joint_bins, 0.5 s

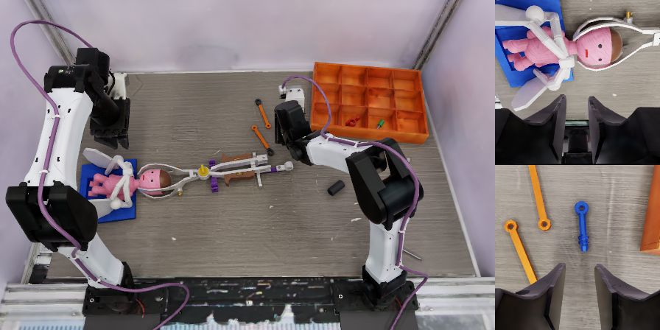R joints 28 112 67 7 20 14, 464 -116 61, 81 5 -58, 7 -100 1, 31. L joints 0 99 103 -80 0 0, 328 305 218, 25 -1 -97, 0 -100 1, 23. Camera -162 -9 962, 49 1 -87, -1 -100 -2

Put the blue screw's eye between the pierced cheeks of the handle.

124 146 149 117 119 125 92 128 128 128 128 128 128 64
